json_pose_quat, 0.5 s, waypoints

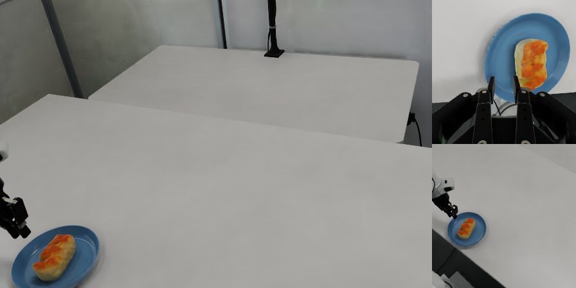R 299 173 91, 7 -26 -96, 18 -95 27, 30. Camera -13 -629 731, 68 49 -55, 51 -85 -12
{"arm": {"position": [0.299, 0.173, 0.091], "rotation": [0.133, 0.986, 0.095, 0.020], "gripper": 0.030}}

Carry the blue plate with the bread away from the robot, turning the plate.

{"arm": {"position": [0.301, 0.220, 0.081], "rotation": [0.210, 0.976, 0.055, 0.011]}}
